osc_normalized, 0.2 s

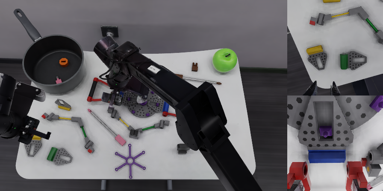R 403 71 35, 3 22 -98, -98 21 1, 52. L 241 271 153, 21 -6 -98, -33 -94 -1, 15. Camera 19 -13 841, 42 -2 -91, 0 -100 2

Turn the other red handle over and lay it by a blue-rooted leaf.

[0.007, 0.002, -0.030, 0.002, -0.003, 0.000, 0.76, -0.004, -0.005, -0.001, 0.000, 0.000, 0.000, 0.67]
